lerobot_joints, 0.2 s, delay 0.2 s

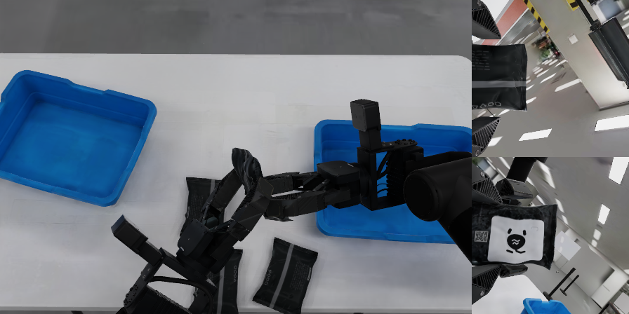R joints -39 -36 50 -69 -62 33 85, 394 -42 209, -29 95 10, 63 27 -73, 75. L joints -3 28 -58 -104 68 -34 -6, 425 -36 236, 81 -53 26, -50 -37 78, 96. Camera 129 -21 845, 46 2 -89, 5 -100 0
{"right_j1.pos": -39.5, "right_j2.pos": -36.3, "right_j3.pos": 49.9, "right_j4.pos": -69.3, "right_j5.pos": -61.7, "right_j6.pos": 32.5, "right_j7.pos": 84.8, "right_grip.pos": 70, "left_j1.pos": -3.4, "left_j2.pos": 28.0, "left_j3.pos": -57.8, "left_j4.pos": -103.9, "left_j5.pos": 68.2, "left_j6.pos": -33.5, "left_j7.pos": -6.5, "left_grip.pos": 90}

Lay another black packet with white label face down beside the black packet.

{"right_j1.pos": -39.4, "right_j2.pos": -36.4, "right_j3.pos": 49.6, "right_j4.pos": -69.9, "right_j5.pos": -62.1, "right_j6.pos": 32.4, "right_j7.pos": 84.7, "right_grip.pos": 33, "left_j1.pos": -3.7, "left_j2.pos": 27.7, "left_j3.pos": -57.6, "left_j4.pos": -103.7, "left_j5.pos": 68.3, "left_j6.pos": -33.5, "left_j7.pos": -6.6, "left_grip.pos": 90}
